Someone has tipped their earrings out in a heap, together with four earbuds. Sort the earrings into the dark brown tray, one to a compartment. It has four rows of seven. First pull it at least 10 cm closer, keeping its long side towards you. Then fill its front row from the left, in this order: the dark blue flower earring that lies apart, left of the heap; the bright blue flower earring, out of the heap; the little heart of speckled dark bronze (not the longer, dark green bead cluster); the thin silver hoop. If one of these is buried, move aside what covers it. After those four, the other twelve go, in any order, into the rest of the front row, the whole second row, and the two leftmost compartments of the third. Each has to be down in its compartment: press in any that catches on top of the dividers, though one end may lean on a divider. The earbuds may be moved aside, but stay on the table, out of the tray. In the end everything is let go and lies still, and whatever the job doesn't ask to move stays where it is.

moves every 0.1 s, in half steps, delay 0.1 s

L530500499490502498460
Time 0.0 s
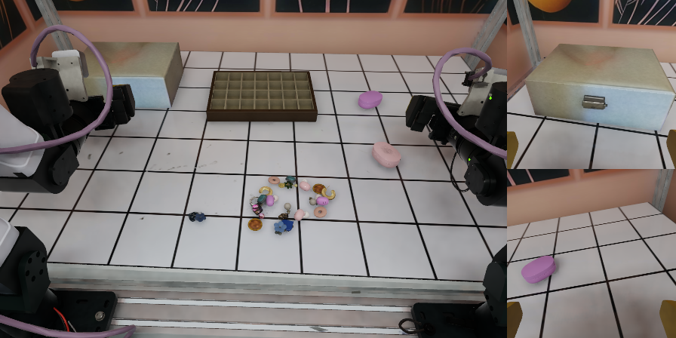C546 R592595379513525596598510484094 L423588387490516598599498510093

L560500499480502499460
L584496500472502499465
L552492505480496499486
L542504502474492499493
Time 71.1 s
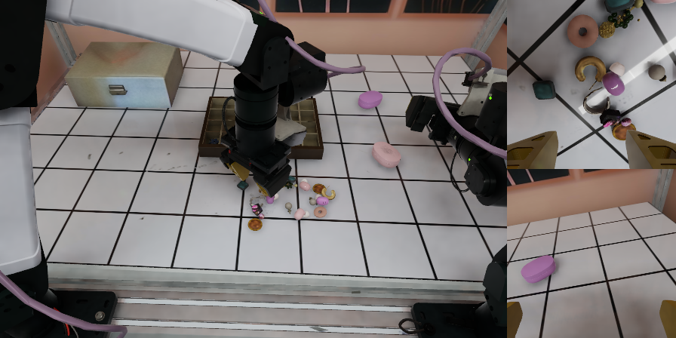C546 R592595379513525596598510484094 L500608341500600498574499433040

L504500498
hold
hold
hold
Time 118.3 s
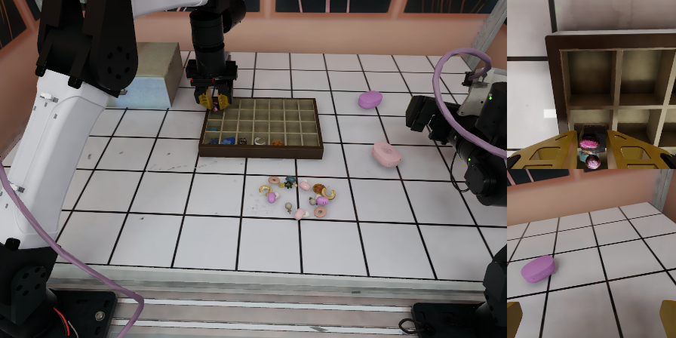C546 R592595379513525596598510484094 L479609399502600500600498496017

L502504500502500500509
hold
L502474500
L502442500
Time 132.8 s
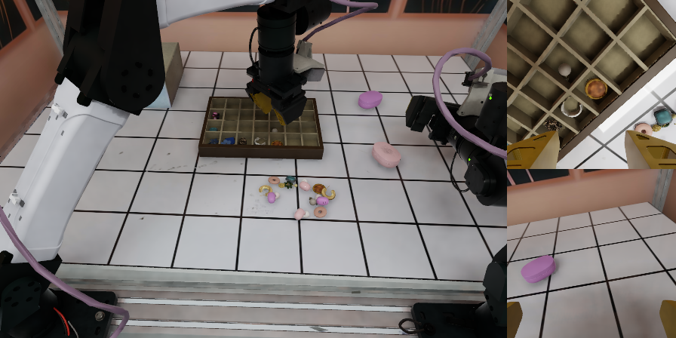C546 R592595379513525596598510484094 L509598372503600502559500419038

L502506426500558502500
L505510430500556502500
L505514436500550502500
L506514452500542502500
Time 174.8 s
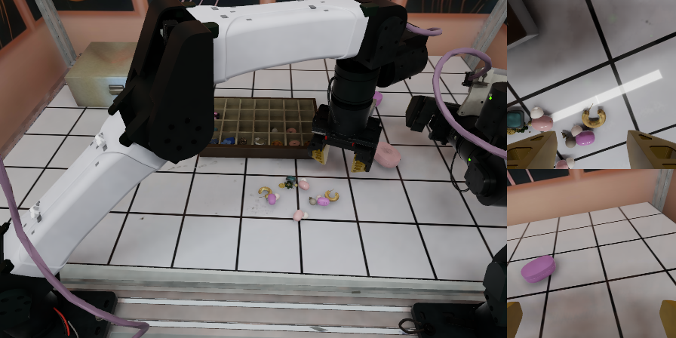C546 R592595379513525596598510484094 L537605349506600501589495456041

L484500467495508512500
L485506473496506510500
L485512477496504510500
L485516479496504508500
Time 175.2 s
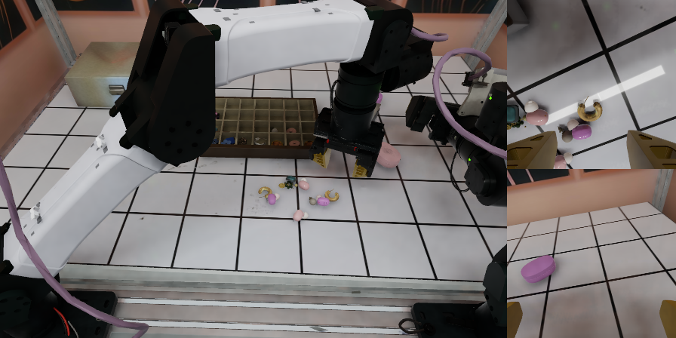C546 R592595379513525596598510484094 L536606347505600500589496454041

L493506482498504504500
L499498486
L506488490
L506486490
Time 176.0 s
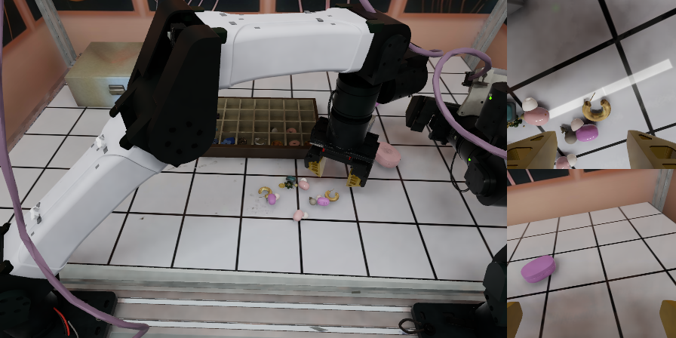C546 R592595379513525596598510484094 L534609345501600498588498453041

L500488496
L500492500
hold
hold
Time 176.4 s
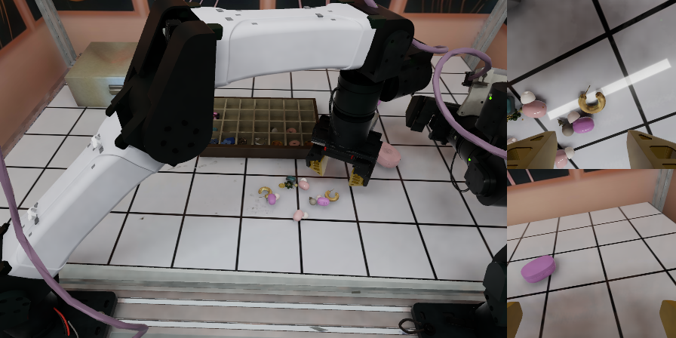C546 R592595379513525596598510484094 L535607344502600499588498452041

hold
L498524500500510502495
L498544498502522502495
L498554498502520502495
L504548502502514500500
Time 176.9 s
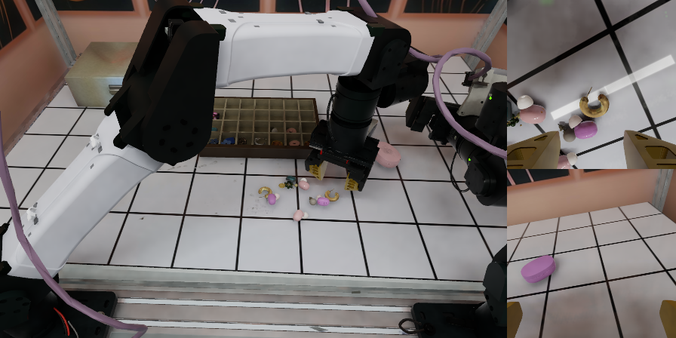C546 R592595379513525596598510484094 L533611344500600498586499448037

L512522505504508496500
L512510507504504496500
L506510504
L502510502
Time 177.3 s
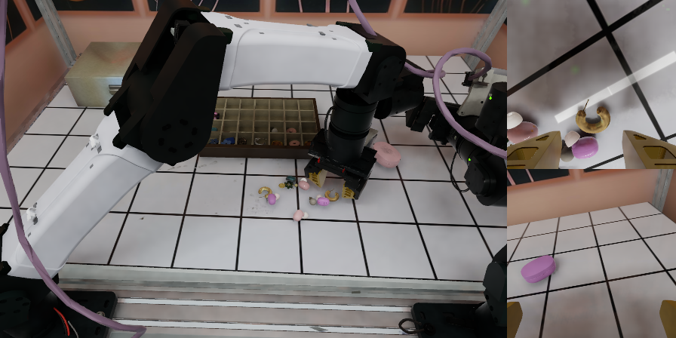C546 R592595379513525596598510484094 L534614344501600498583498445035

L500518500
L500526500
L498530500
L500530502
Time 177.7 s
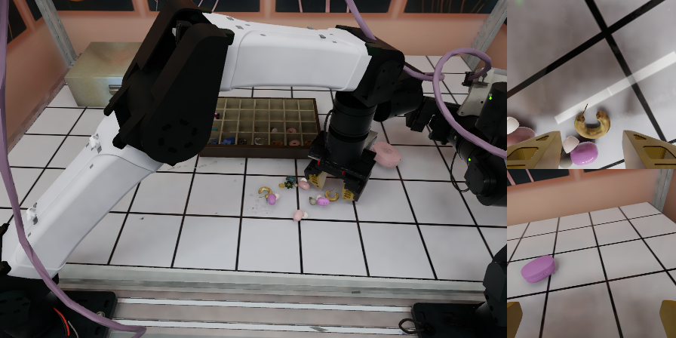C546 R592595379513525596598510484094 L534616344501600498583498444035

L502526502
L502524502
L500520502
L498518500
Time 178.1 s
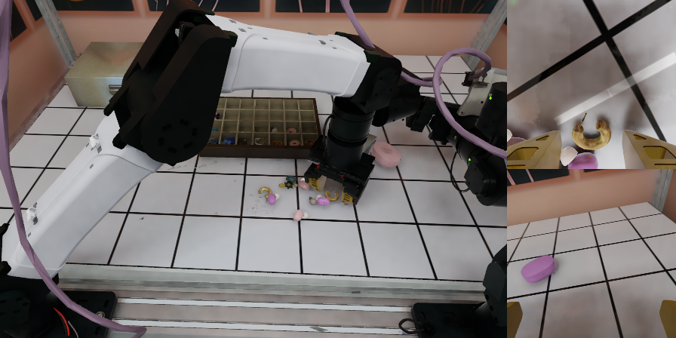C546 R592595379513525596598510484094 L535618344502600499583498444035

L498516500500502502495
L498516500500502502495
L498514500500500502495
L498512500500500502495
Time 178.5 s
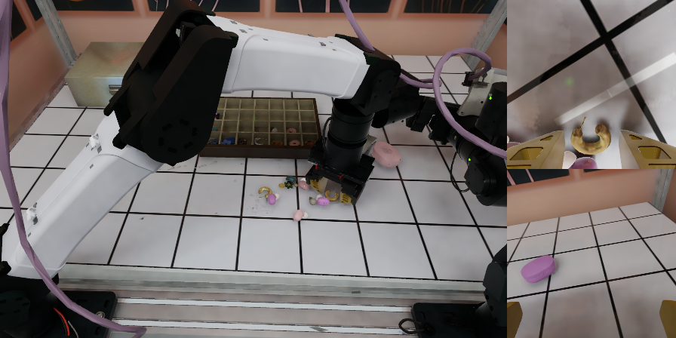C546 R592595379513525596598510484094 L535619344502600499583498444030

L498510500500500502495
L498510500500500502495
L496510500500500502495
L496508500500500502495
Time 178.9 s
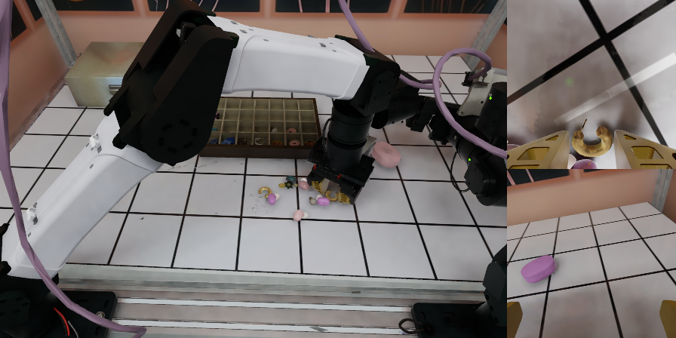C546 R592595379513525596598510484094 L535619344502600499583498444024

L496508498500500504495
L494508498500500504495
L494486498500500504509
L496464500
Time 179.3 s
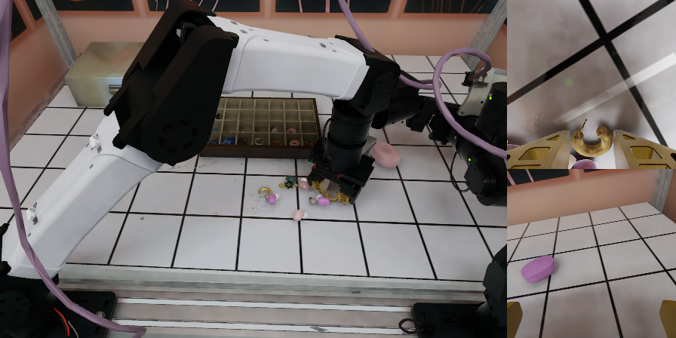C546 R592595379513525596598510484094 L535619344502600499583498444024

L496436500
L496410500
L492406498500500502500
L484416493498500504500
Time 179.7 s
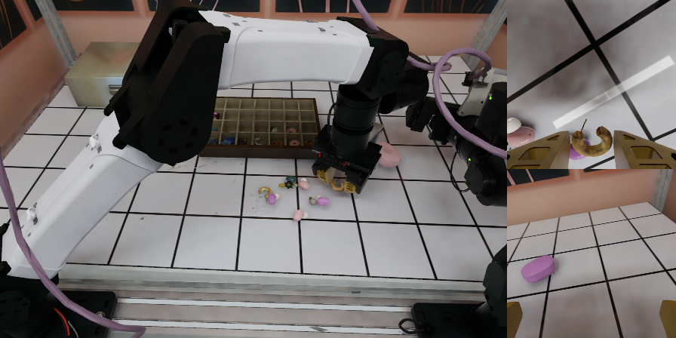C546 R592595379513525596598510484094 L537610345505600501583496444024

L454442510496504508500
L433454531496506510500
L418460550496510510500
L426456550498506506500
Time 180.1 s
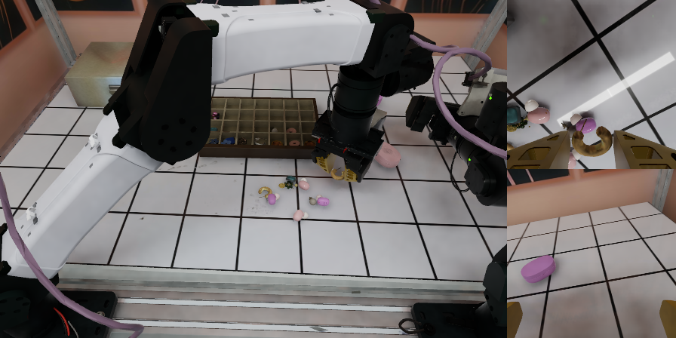C546 R592595379513525596598510484094 L534606346503600499581497441024

L427452554500508502500
L426454552500514500500
L423460556500516500500
L446462547502514496500
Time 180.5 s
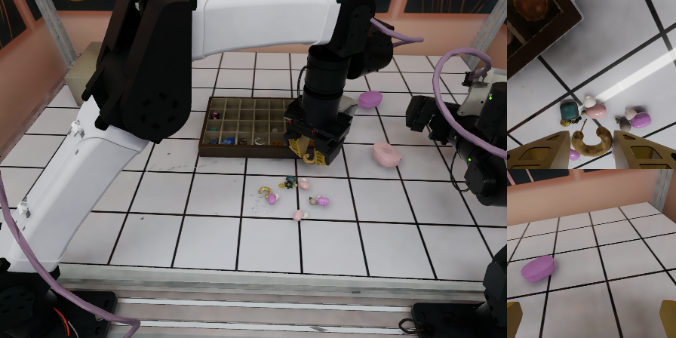C546 R592595379513525596598510484094 L523604355499600497579499438024

L446466553504512494500
L447466555506514494500
L439464563506516492500
L455462554506512492500
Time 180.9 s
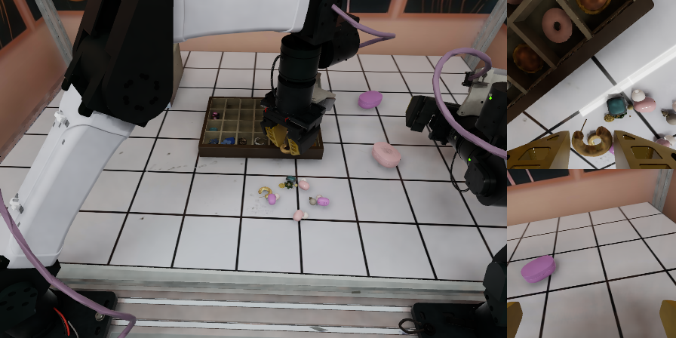C546 R592595379513525596598510484094 L513604361497600496575499434024

L453464558508512492500
L451466558508514492500
L439466565506516492500
L453464554506512494500
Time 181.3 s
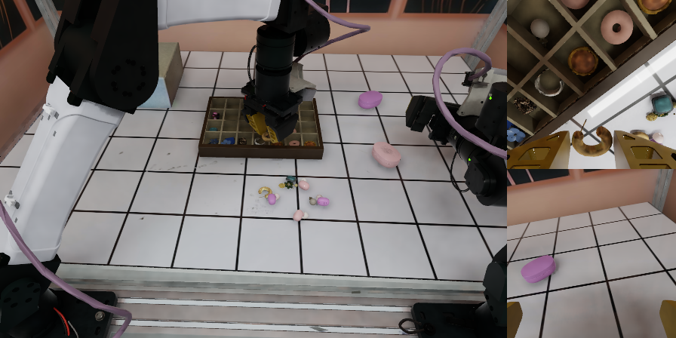C546 R592595379513525596598510484094 L504604370497600496570499429024

L449464557508512494500
L449464557508516494500
L443464561508516494500
L453464554508514494500
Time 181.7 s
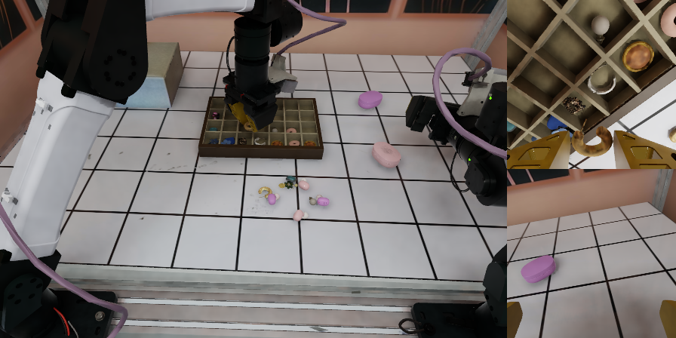C546 R592595379513525596598510484094 L495604378498600495566498425024

L458476550508512494500
L472488539508512494500
L480496535508512494500
L481502531506510494500
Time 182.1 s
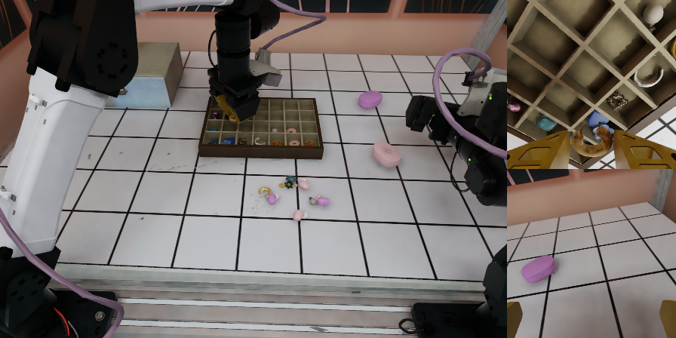C546 R592595379513525596598510484094 L490604383498600496563498422024

L479502529506506496500
L481500527506504496500
L485500523504504496500
L491502518
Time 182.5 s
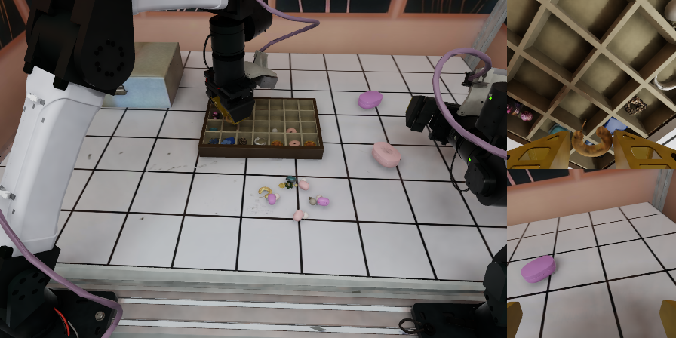C546 R592595379513525596598510484094 L487607386499600497560498420024

L493504516
L493510512
L492508510
L493502512
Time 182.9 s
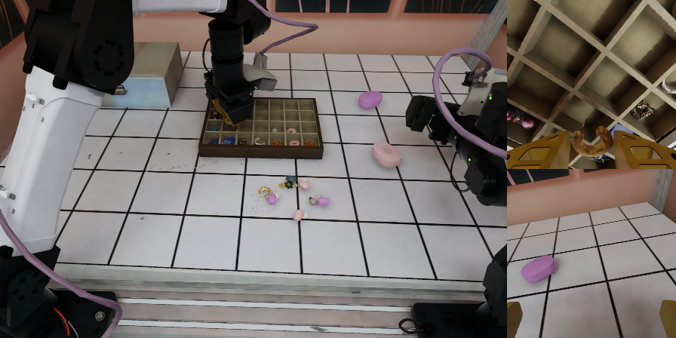C546 R592595379513525596598510484094 L487609386499600498558498419024

L495496514
L495494512
L493494512
L494494510
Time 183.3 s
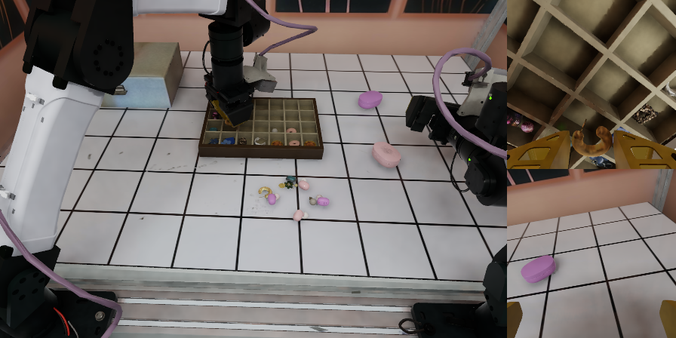C546 R592595379513525596598510484094 L487609387500600498558499419024

L496494508
L502494504
L504494504
L504494504
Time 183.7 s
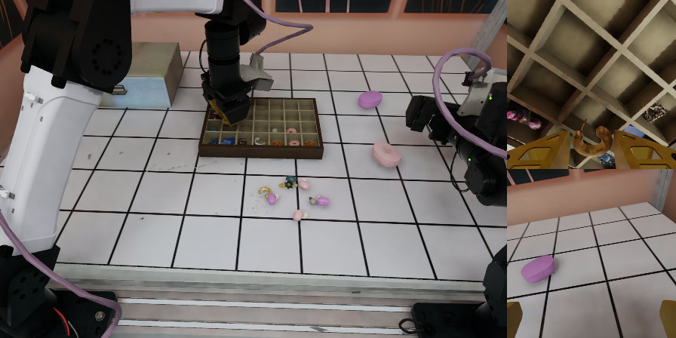C546 R592595379513525596598510484094 L486609388500600498559499419024

L504494502
L504494502
L504496502
L504496502
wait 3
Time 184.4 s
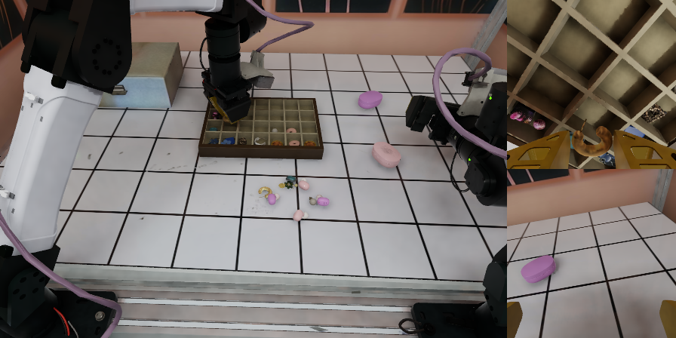C546 R592595379513525596598510484094 L486608388500600499559499419024

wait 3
L502506494
L503512488
L502516490
L500520490
L500514492500500502514
L502510492500500502508
L502506492
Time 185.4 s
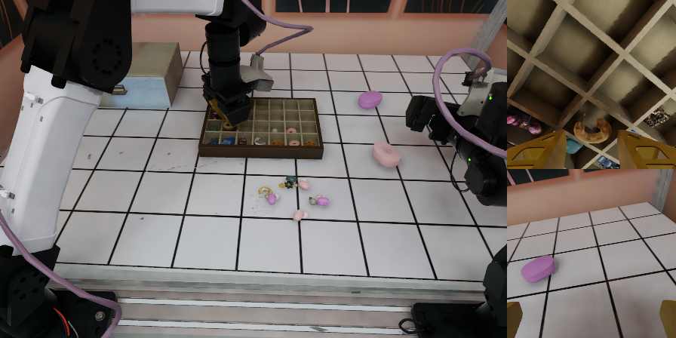C546 R592595379513525596598510484094 L486610388500600499559499419035

L502506492
L500476492
L500448492
L503434480500484502509
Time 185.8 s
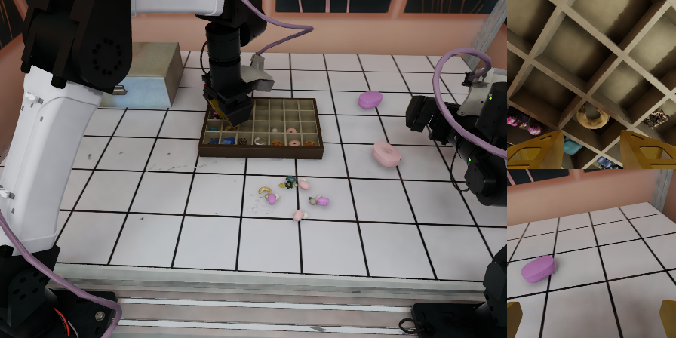C546 R592595379513525596598510484094 L486609388500600499559499419032

L506432468498470502509
L509454439494458502506
L514460427496450502500
L516466421498446502500
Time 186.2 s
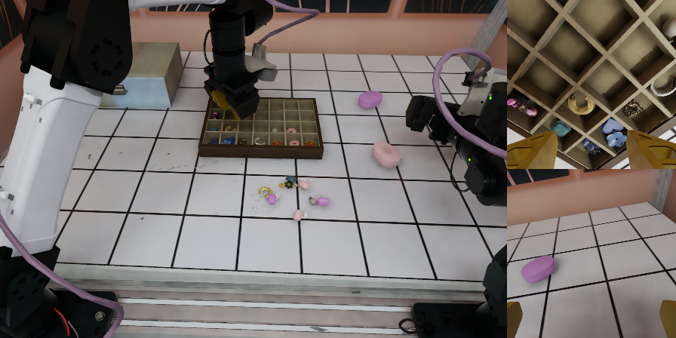C546 R592595379513525596598510484094 L489604385501600500568499426041

L516476423498444502500
L519484429500442500500
L521490435500440500500
L523490439502440498500
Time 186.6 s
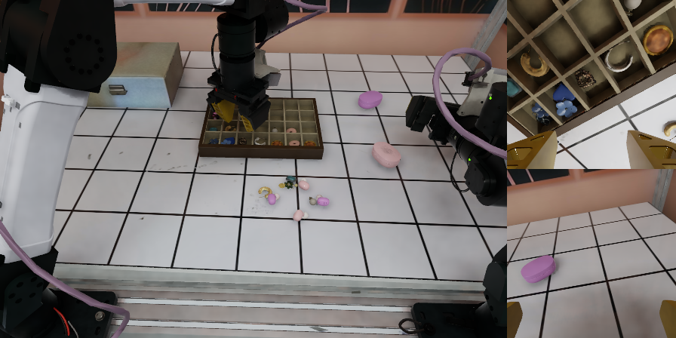C546 R592595379513525596598510484094 L493601372499600497583499444041

L527486441506440496500
L525486441506438496500
L527484441506438496500
L527486443506438496500
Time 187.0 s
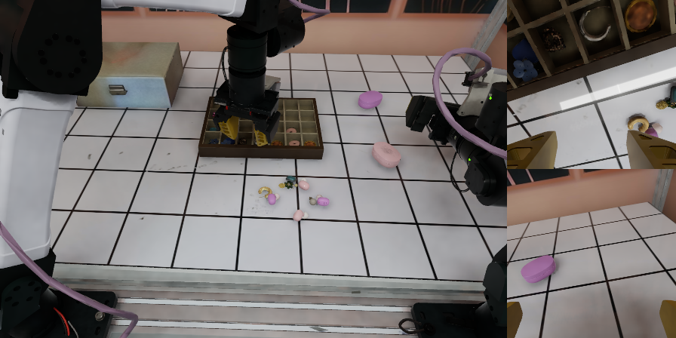C546 R592595379513525596598510484094 L497601362499600497594500466041

L525490441504440496500
L523492441504440496500
L521494447504444496500
L516494459504454496500
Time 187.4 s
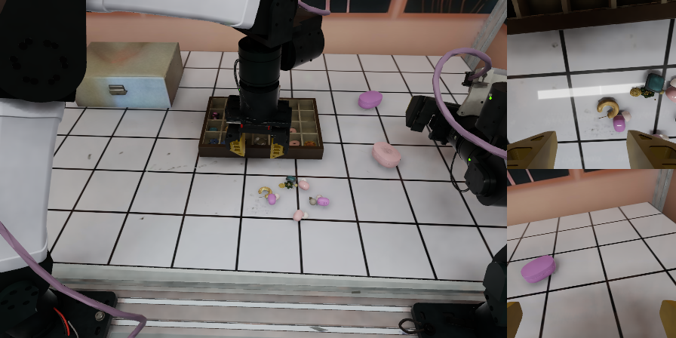C546 R592595379513525596598510484094 L502601352500600498600500491041

L509504474502458498500
L503512484502462498500
L501516488502466498500
L502516490502472498500
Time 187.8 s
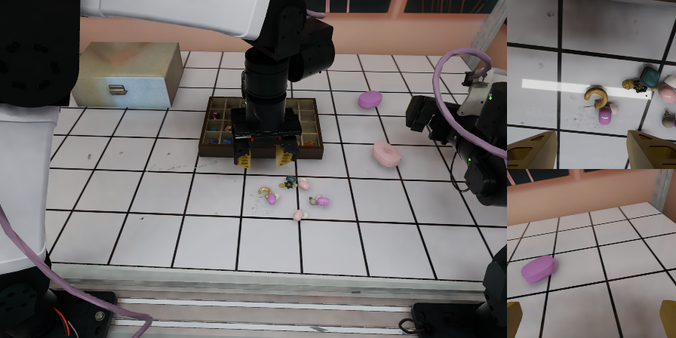C546 R592595379513525596598510484094 L504603348501600499600500509041

L504512490502476498500
L502512494502484498500
L500516494502488498500
L498518494502494498500
